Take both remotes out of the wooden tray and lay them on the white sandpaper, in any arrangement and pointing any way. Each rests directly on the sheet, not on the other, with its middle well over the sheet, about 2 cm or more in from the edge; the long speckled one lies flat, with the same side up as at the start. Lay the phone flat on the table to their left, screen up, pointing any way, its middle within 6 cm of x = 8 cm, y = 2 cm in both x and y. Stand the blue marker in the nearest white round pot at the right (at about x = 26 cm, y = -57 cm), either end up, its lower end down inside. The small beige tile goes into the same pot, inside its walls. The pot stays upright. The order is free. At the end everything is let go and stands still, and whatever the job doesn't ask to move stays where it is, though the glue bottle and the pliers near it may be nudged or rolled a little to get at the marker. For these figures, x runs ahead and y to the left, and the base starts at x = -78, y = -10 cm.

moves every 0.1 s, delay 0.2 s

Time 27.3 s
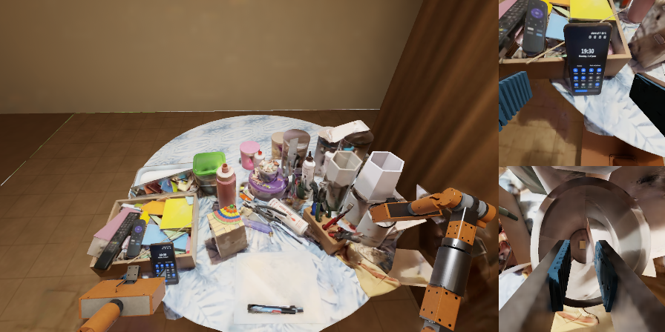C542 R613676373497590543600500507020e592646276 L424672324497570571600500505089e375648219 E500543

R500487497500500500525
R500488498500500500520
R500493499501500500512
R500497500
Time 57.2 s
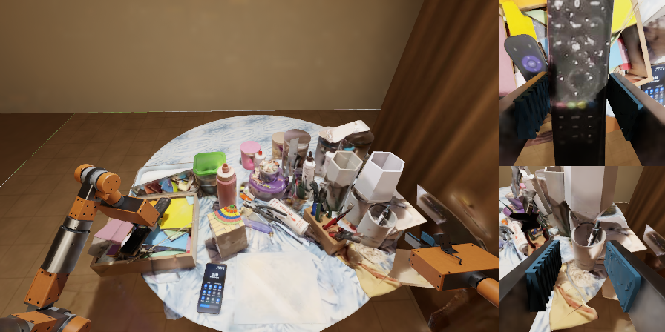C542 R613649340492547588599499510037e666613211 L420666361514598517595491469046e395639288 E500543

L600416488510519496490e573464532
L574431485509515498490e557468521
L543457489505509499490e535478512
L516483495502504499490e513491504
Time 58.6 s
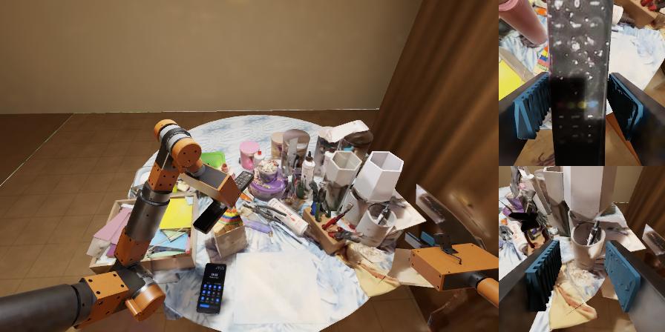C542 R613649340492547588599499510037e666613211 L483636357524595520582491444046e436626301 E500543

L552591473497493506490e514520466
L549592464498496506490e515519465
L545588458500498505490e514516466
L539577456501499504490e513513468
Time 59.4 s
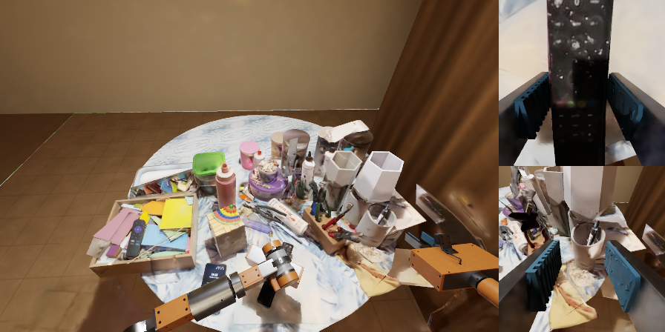C542 R613649340492547588599499510037e666613211 L520702332510598520589500454046e446639277 E500543

L501501498
hold
hold
hold
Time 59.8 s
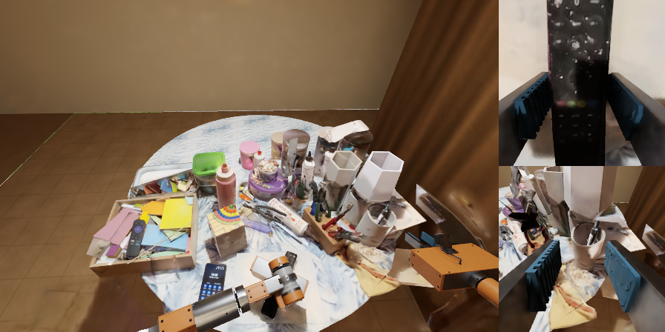C542 R613649340492547588599499510037e666613211 L522707328509597520589501454046e447640274 E500543

L500503500
L500506501
L500507500499501500490e509501489
L500507500e511501486
L502507497
L501505499
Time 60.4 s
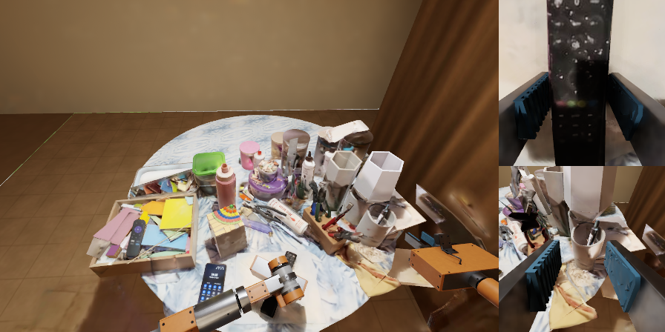C542 R613649340492547588599499510037e666613211 L522709329510597520588501453046e448640272 E500543

L500502500500500500515
L500501500500500500515e504500496
L500500500500500500509e504500496
hold
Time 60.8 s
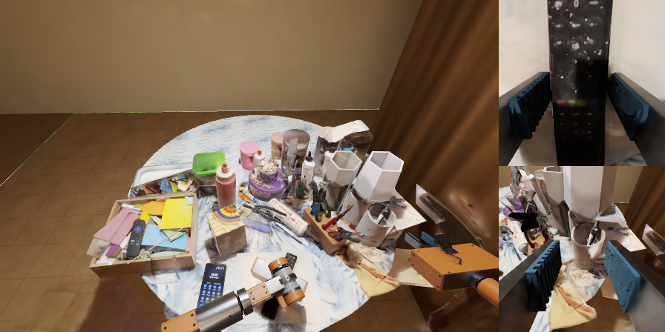C542 R613649340492547588599499510037e666613211 L522711329510597520588501453055e449641270 E500543

hold
hold
L500495500
L500490500
L500488500
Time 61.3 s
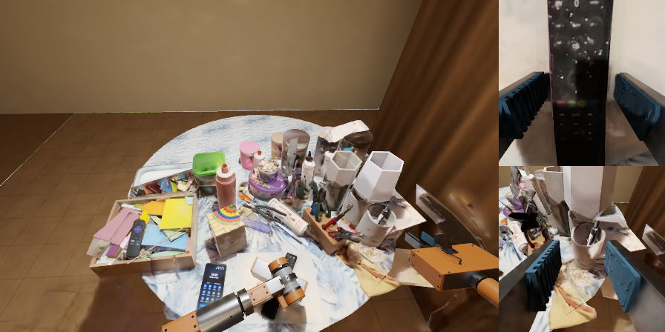C542 R613649340492547588599499510037e666613211 L522710329510598520588501453060e450641270 E500543

L500488500
L499488499500500500510e505500493
L498489498500500500510e505501491
L499494497500500500505
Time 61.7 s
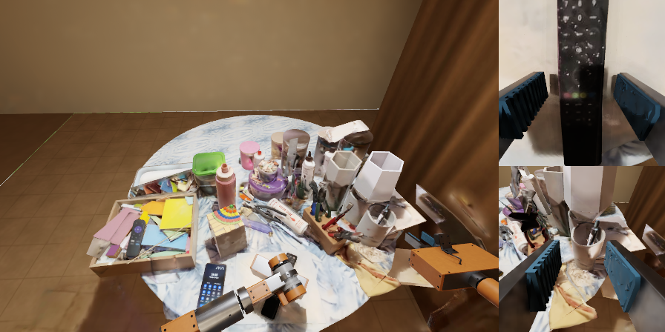C542 R613649340492547588599499510037e666613211 L522705329510597520588501453062e450641269 E500543

L500499500
hold
hold
hold
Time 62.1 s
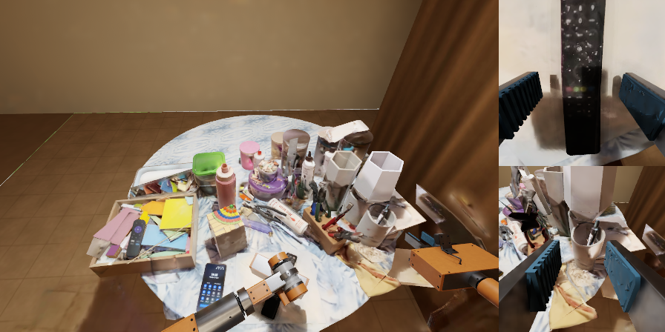C542 R613649340492547588599499510037e666613211 L521703328510598520588501453069e451641268 E500543

hold
L493497503499498500500e497501502
L474490510496492500500e487503509
L451478520494486500500e475504518
L431466528493483499500e463505525
L420455529493482498500e456503530
L416445527494483498500e453499532
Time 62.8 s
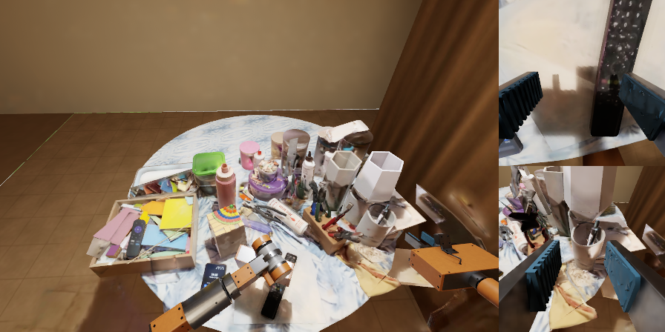C542 R613649340492547588599499510037e666613211 L507696333507599514594498466069e444642273 E500543

L419441522497486498500e454495531
L428443516499489498500e458493527
L443454509500493499500e467493521
L465471506501496500500e480495513
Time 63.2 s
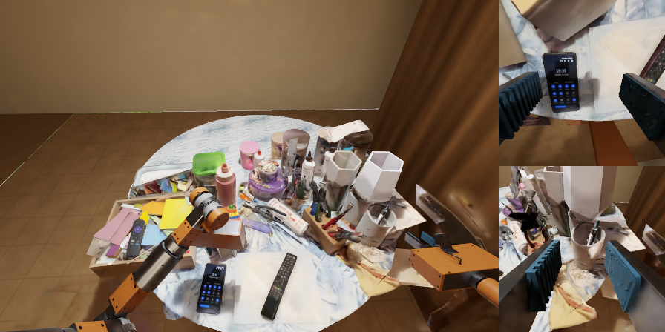C542 R613649340492547588599499510037e666613211 L473674342508599507599493489069e427641285 E500543

L486489503e492498505
L497498501
hold
hold
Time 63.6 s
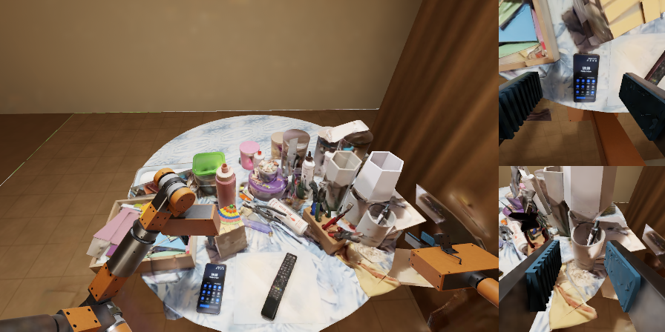C542 R613649340492547588599499510037e666613211 L460664344507599508600493495069e417640290 E500543

hold
L485507507500498500500e489502498
L444524523501494501500e462506493
L394538537503489503500e434507487
L362536539505487506500e421503482
L363523532506488507500e428497482
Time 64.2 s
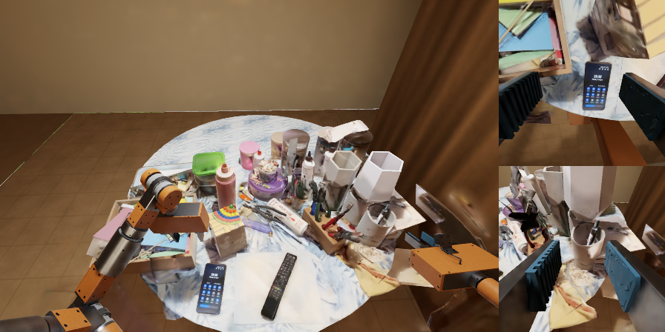C542 R613649340492547588599499510037e666613211 L444670351507599510600492500069e408641288 E500543

L403510518505492506500e452495487
L459502506502496503500e480497494
L493500501
hold
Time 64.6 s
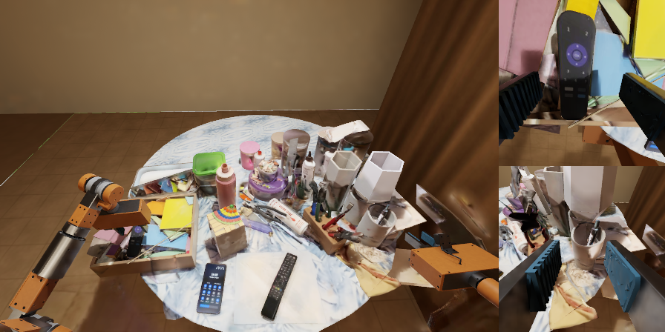C542 R613649340491547588599499510037e666613211 L398678363497598518599501514069e383641282 E500543

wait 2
L500506500500502500496
L501511500500504500500
L501513499500504500493
L501513499500504500494
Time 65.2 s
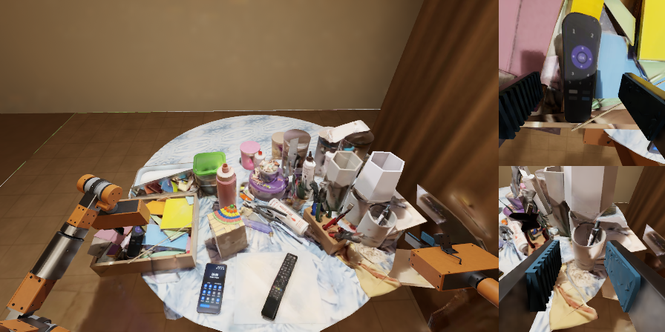C542 R613649340492547588599499510037e666613211 L398680363497598518599500512067e382641281 E500543

L500513499
L500512499
L500507499
L500507500
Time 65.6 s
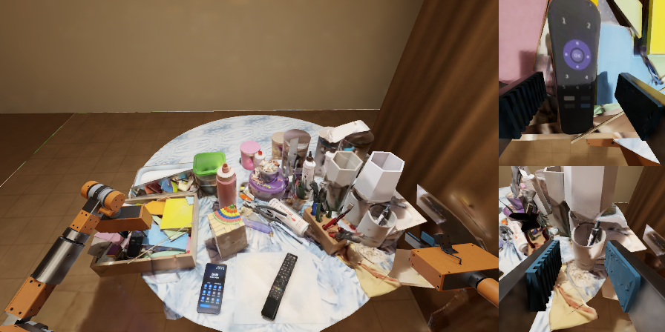C542 R613649340492547588599499510037e666613211 L399685363499598518600500508062e382641279 E500543

L500508500
L500508499
L500506500
L500505500
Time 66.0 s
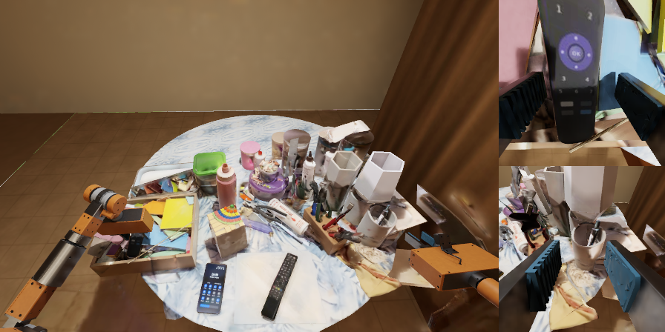C542 R613649340492547588599499510037e666613211 L399688363499598518600500508061e382642278 E500543

L500503500500500500469
L500501499500500500469
L500500500500500500478
L500501499499500500486
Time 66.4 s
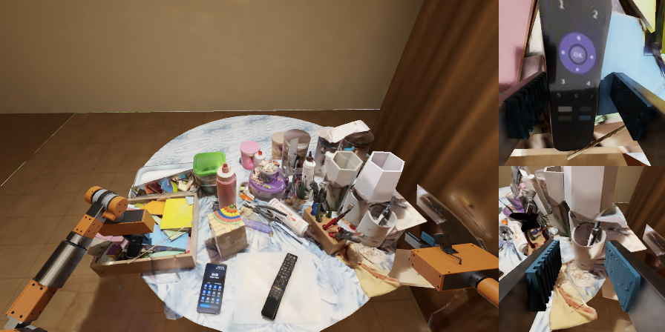C542 R613649340492547588599499510037e666613211 L399689363499598519600500508049e382642278 E500543

L499501499499500500487
L500501500500500500487
L500496500
L500491499
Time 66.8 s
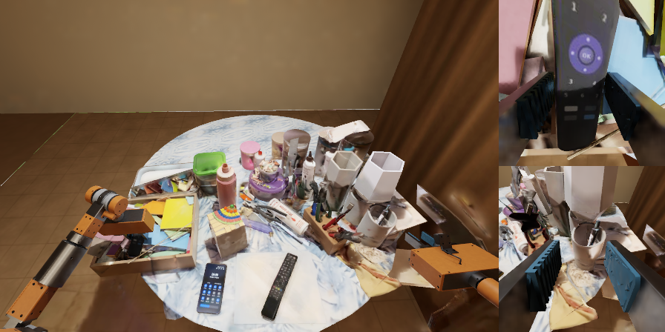C542 R613649340492547588599499510037e666613211 L399689364499598519600500508044e382642278 E500543

L500489498
L500489499
L500489499
L500489498
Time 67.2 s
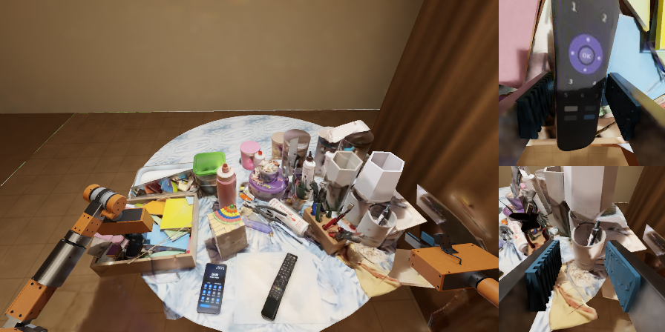C542 R613649340492547588599499510037e666613211 L399687362499598518600500507044e382642278 E500543

L500493499
L500498500
hold
hold
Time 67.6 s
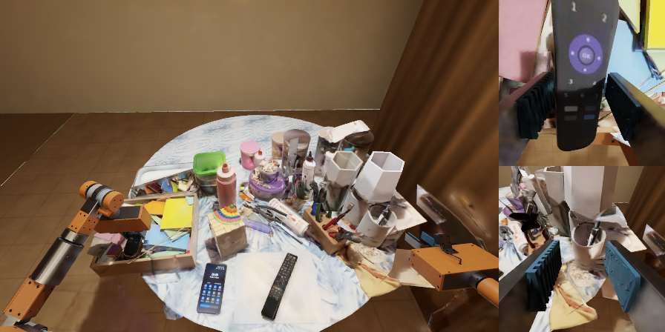C542 R613649340492547588599499510037e666613211 L399683362499598518600500507044e382642279 E500543

L515499493498502499490e507502501
L554495474495505497490e524507500
L595487452493508494490e545513498
L612476436492511492490e559514495
L604466432493512492490e562510494
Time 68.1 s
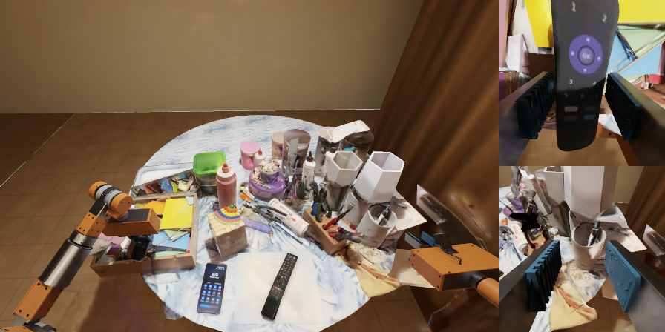C542 R613649340492547588599499510037e666613211 L414681354502599513600498503044e389643279 E500543

L581465441495510494490e554506494
L548476462498506496490e535502495
L518490485500502498490e513501497
L503498497
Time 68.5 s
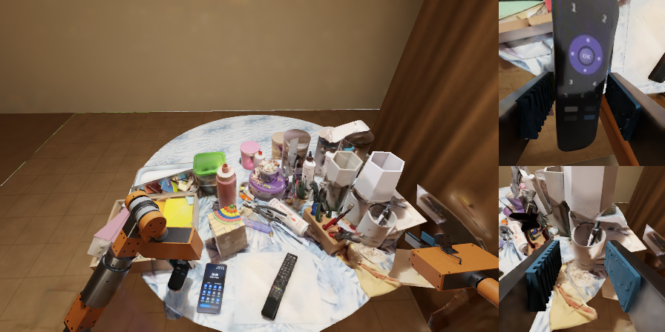C542 R613649340492547588599499510037e666613211 L452669328512599502599488489044e410647277 E500543

hold
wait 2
L504503501e501500500
L515509504499502500490e506499502
L530517507499504501490e512497505
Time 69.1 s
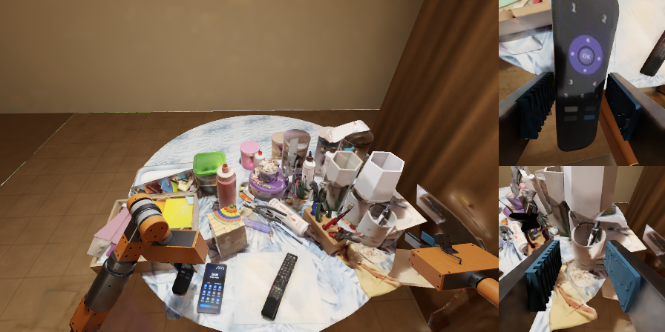C542 R613649340492547588599499510037e666613211 L454667326513599502598487488044e414647277 E500543

L542525509499505501490e517496506
L549531509499507502490e521495507
L553536507500508503490e524493508
L554539505501508504490e525492508
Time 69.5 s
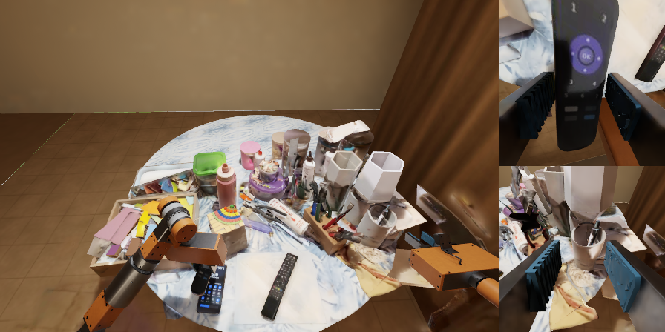C542 R613649340492547588599499510037e666613211 L468677329512599500598488483044e419646278 E500543

L550540503502509505490e525491508
L544538502503509504490e524491508
L537535501503508504490e522491506
L529530500503507504490e519492506
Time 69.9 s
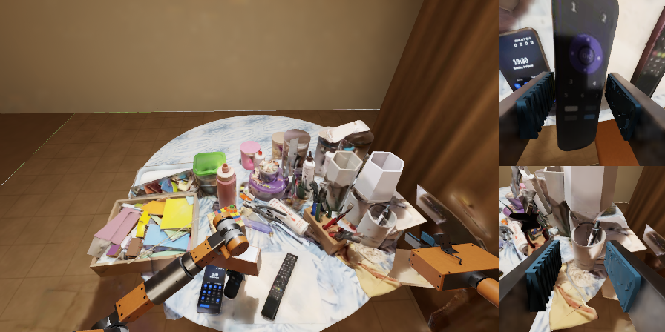C542 R613649340492547588599499510037e666613211 L490694331506600501595494471044e429643281 E500543

L520521500503506503490e515493504
L511512501502504502490e509496502
L504505500e504498502
hold
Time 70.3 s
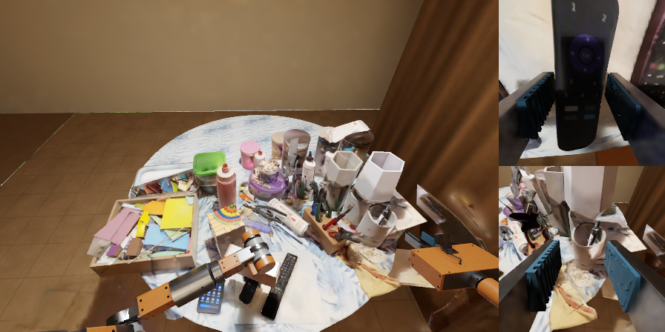C542 R613649340492547588599499510037e666613211 L501705331502600505592500462044e435640283 E500543

hold
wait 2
L500504501
L500508501499499500490
L500506500e511502489
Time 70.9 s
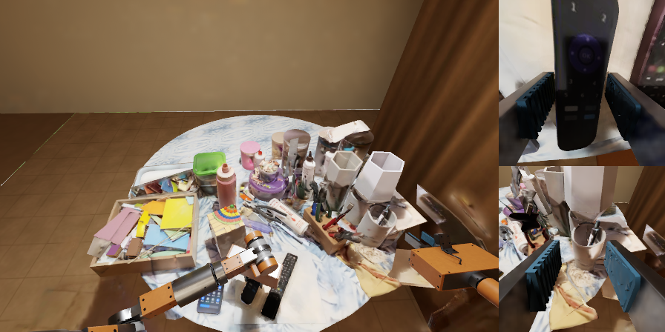C542 R613649340492547588599499510037e666613211 L502706331501600505592501461044e436640283 E500543

L500504500e512503486
L503505497
L501503499500500500515
L500500500500500500515
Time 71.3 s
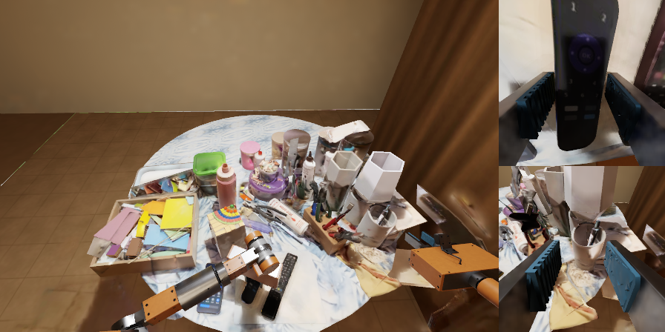C542 R613649340492547588599499510037e666613211 L502708332501600505592501461044e439640280 E500543

L500500500500500500509
hold
hold
hold
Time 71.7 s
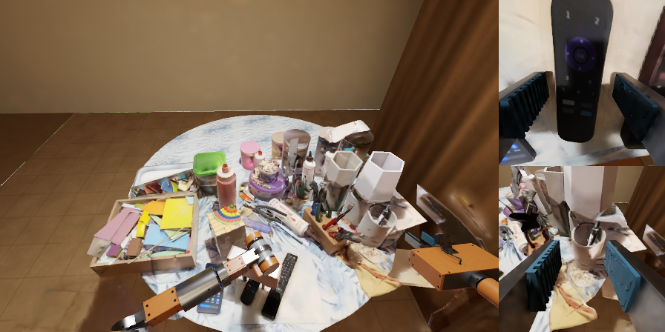C542 R613649340492547588599499510037e666613211 L502709332501600505592501462058e439641280 E500543

L500495500
L500490500
L500488500500500500506e506501494
L500488499500500500506e507501493
L500489497500500500527
